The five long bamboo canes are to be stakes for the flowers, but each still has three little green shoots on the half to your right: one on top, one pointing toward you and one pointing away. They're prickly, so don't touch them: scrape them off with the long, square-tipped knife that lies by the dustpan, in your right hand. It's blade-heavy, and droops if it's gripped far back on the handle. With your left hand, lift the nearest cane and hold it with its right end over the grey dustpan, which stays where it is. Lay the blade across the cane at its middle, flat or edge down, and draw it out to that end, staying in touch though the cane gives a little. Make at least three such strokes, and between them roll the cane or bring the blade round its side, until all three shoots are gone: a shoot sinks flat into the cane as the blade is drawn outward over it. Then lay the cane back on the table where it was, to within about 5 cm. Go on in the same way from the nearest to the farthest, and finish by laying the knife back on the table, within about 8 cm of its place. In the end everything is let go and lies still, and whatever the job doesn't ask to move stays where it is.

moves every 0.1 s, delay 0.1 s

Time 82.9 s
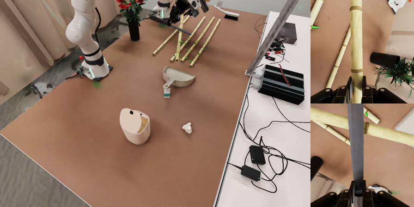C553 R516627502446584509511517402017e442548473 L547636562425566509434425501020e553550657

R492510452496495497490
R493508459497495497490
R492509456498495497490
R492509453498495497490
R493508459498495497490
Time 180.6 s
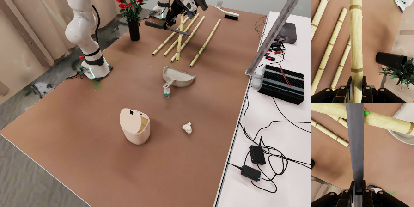C553 R510629495449586505511512401017e434542472 L546636562431572509428431503020e549547659

R491512456498495497490
R491512453498495497490
R492511460498495497490
R491511457498496498490
R490512454498495498490
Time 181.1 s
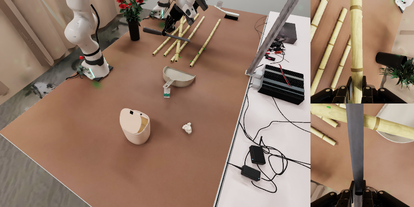C553 R508632482450586505511512401017e431540469 L546636562431572509428431503020e549547659

R492510460498495498490
R491511457499495498490
R490512454499495498490
R491510460498495498490
R490512457498495498490
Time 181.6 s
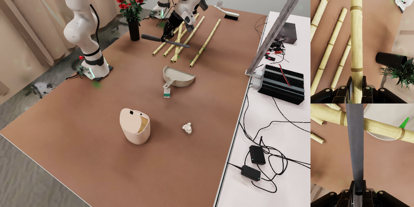C553 R506636468450586505511512401017e429539467 L546636562431572509428431503020e549547659

R490512455498495498490
R491511462498495498490
R490512459498495498490
R489513456498495498490
R490511462498494498490
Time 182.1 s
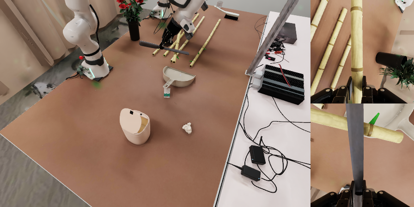C553 R504639456450586505510512401017e429539464 L546636562431572509428431503020e549547659

R488512459499494498490
R488513456499494498490
R489511462498494498490
R488512458498495499490
R488513456498495499490
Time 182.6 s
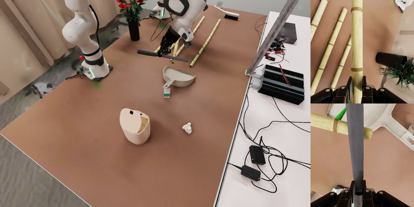C553 R501644442451587505511512401017e428539461 L546636562431572509428431503020e549547659

R490512462498494499490
R490513458498494499490
R491514455499494499490
R492514456499494499490
R503503464499495500490 L500501500499500494490
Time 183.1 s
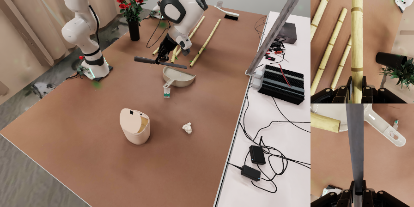C553 R497646429452587505511511401017e427539458 L546636562431572509428431503020e548547659

R513492474500495500490 L500501500497501488490
R525480490500495500490 L500502501496501482490
R533472502500495500490 L498502503496501479490
R533472508500496500490 L496502506497501480490
R534474516501497500490 L496502508497501480490
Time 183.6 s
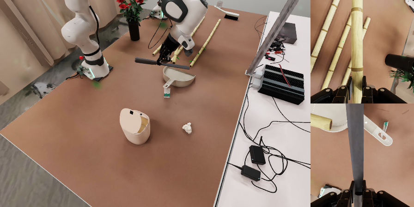C553 R503639425453588505512511401017e429540457 L548637560445583506417444508020e544543662

R534476521 L498503508497500480490
R531480521 L499504507497500482490
R529483527501500501490 L499505507497500481490
R527486533 L500505507496500480490
R523490532502500501490 L499504506497499482490
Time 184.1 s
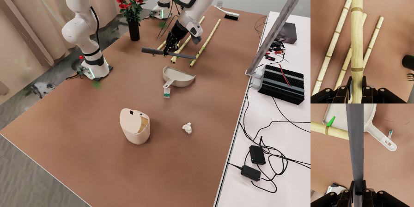C553 R511630435454588506511513401017e432542458 L548637560465594502407465512020e536538668

R520494536 L499503507496500482490
R517497540501500500490 L500502507496500481490
R514499538 L500502507496500482490
R512499541 L499502507496500481490
R511499543501500500490 L500501506496500480490
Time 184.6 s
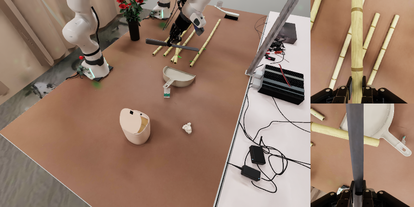C553 R515628448454588508511514402017e434543461 L548638560484599498402485515020e531535672

R510499539 L500501506496499482490
R510498540 L499501506495500482490
R510497542501500500490 L500501506495500481490
R510497539 L500501506495500482490
R510497541 L499500505495500482490
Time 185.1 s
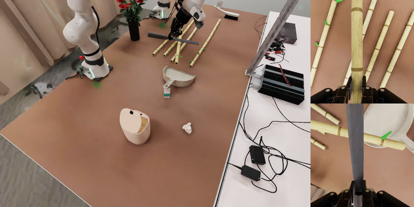C553 R518627466454588510510516402017e435543464 L549639561510599493402511516020e525533677

R510498543501501500490 L500499505494500482490
R510499540 L500499505495500483490
R511499542 L499499505494500483490
R512499543 L499499505494501482490
R513500541501500500490 L499499504494501483490
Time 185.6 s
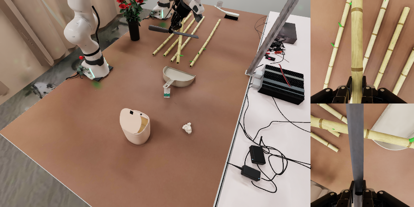C553 R519625482455589511508517402017e435543468 L549640560532594488407534517020e522532679

R513501543 L498499505494501483490
R514501544501500500490 L499498504494501482490
R513501541 L499498504494501484490
R514501543501501499490 L498498504495501483490
R514501545 L499497505495501482490
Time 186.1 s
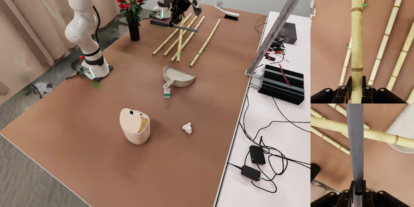C553 R520624498455589512508517402017e437544471 L549640560551584481417554516020e521532680

R514501542 L500497505495500483490
R515503544502500499490 L499498504496500486490
R515505546 L499499504496500487490
R515506543 L500500503497500489490
R515510545 L500501502498499493490
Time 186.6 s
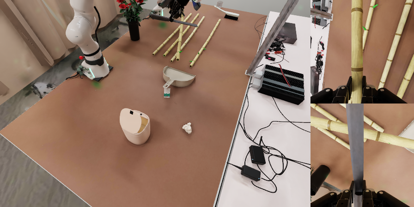C553 R522623513456589513507518402017e440546475 L550639561565572477429569514020e519532680

R514512548 L499502501499499496490
R513513545 L500502500
R512514543 L500503500
R512513539 L499503500
R512512534 L499503500
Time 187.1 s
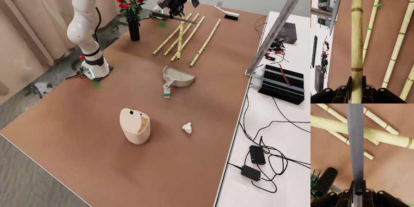C553 R522625528456589513508518402017e444550479 L550639562567570476431571513020e519532679

R512511530 L499503500
R511509525 L500501499
R511509522
R510508519 L502499499
R510508518 L502499499
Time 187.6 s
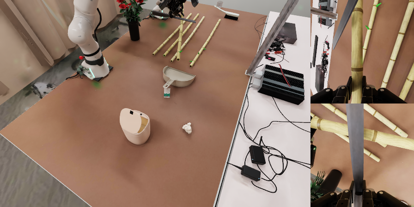C553 R523627536455589513508518402017e446552482 L549640562568570477431571513020e519532679

R510507517
R509507517
R509508518 L499499498
R509507515 L499499498
R509507512
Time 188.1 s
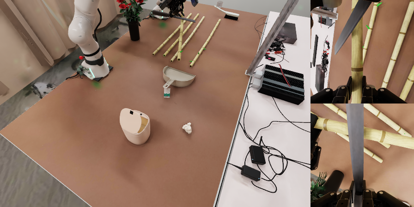C553 R523628539455589513508518402017e447553483 L549640562568570477431572513020e519532679

R509506510
R509506508
R508506508
R508506508
R507505507
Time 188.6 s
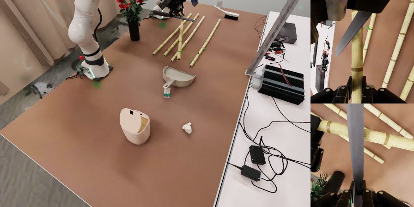C553 R524628540456589514507519402017e448554483 L549639561568569477431572513020e519532679

R505504505
R503502503
hold
hold
R499498498
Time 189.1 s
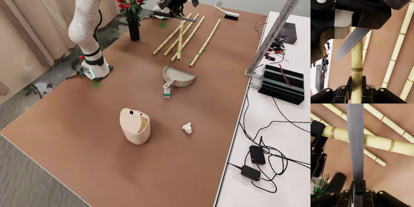C553 R526630542456589514507520402017e449556484 L549639561568570477431571513020e519532679

R499499498
R498499498
R498500498
R498500498
R498500498
R498500498
R498500498
R495502495498501501490
R491505493496502502490
R489506479495501502490
R487507467495500501490
R486506454495499500490
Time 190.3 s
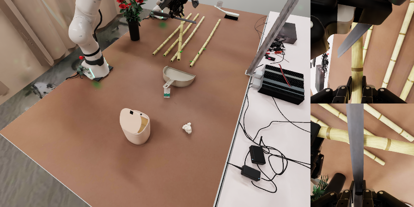C553 R525631539455588513505517402017e449555483 L549640561568570477431571513020e519532679

R486505446495498500490
R487504452496497499490
R487505452496496499490
R487506451496496498490
R488506459497496498490
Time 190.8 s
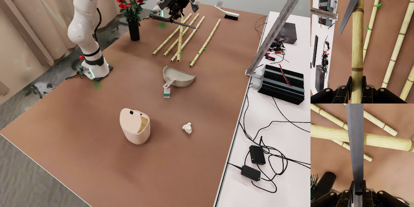C553 R522632524454588509503512401017e445551479 L549640561568570477431571513020e519532678

R488507456497496498490
R488507453497495498490
R489507459497495498490
R489507456497495498490
R488508454497495498490
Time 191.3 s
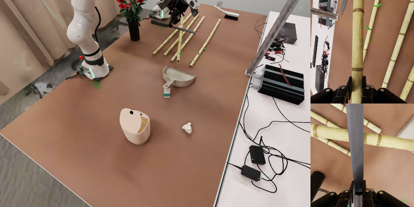C553 R520633510454589506504509401017e441547476 L549640561568570477431571513020e519532678

R489507460497496498490
R488507456498496498490
R487507453498496498490
R488506459498495498490
R487507456498496498490
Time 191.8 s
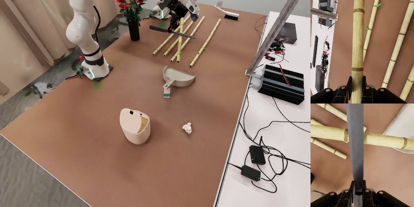C553 R518635496454589504505507400017e437544473 L549640561568570477431571513020e519532678

R487508454499496498490
R488507461499496498490
R487507457499495499490
R487507454499495499490
R488506461499495499490
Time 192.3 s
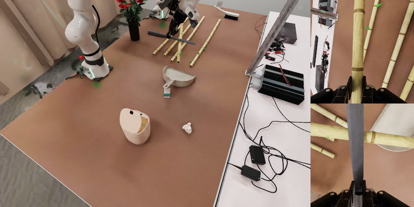C553 R515638482454589504505507400017e434542470 L549640561568570477431571513020e519532678

R488507458499496498490
R487508455499496498490
R488507461499495498490
R486508458499495499490
R486508456499495499490
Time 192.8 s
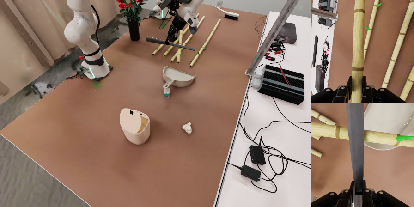C553 R513640468455589505505507400017e432541467 L549640561568570477431571513020e519532678

R487507462499495499490
R486508459499496499490
R486509456499496499490
R487508462498495499490
R486509459499495499490
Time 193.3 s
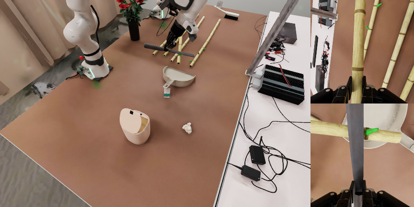C553 R511643454455589505504507400017e431541464 L549640561568570477431571513020e519532678

R485509457499495499490
R486508463499495499490
R485509459499495500490
R485509457499495500490
R487508461499495500490
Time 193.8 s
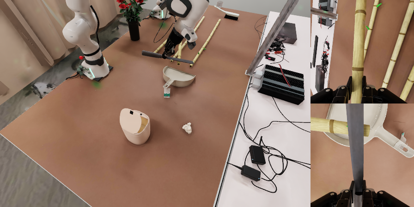C553 R508646441455589504504507400017e431541460 L549640561568570477431571513020e519532678

R488509458499495499490
R489509455499495500490
R490509456499495500490
R507496464500495500490
R526483473502494500490
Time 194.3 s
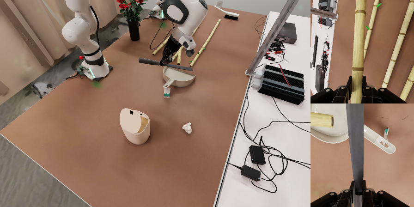C553 R504647427456590504504507400017e430541458 L549640561568570477431571513020e519532678

R536477482502494500490
R538476488502494501490
R528486492502495501490
R517496495502495502490
R509502497502496502490
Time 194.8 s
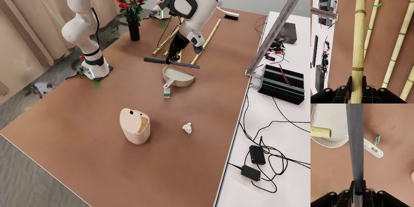C553 R514639422458591505506508400017e435544455 L549640561568570477431571513020e519532678

R504503498501496502490
R503502499501496502490
R503501499501496502490
R503501498501496502490
R502501497
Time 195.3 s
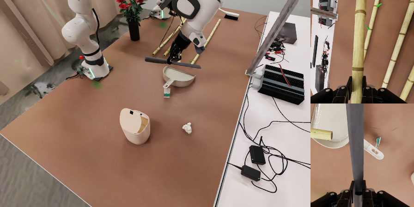C553 R515639423457590505508510401017e437546455 L549640561568570477431571513020e519532678

R501501496
R500501496
R499500497
R498499498
R498499499
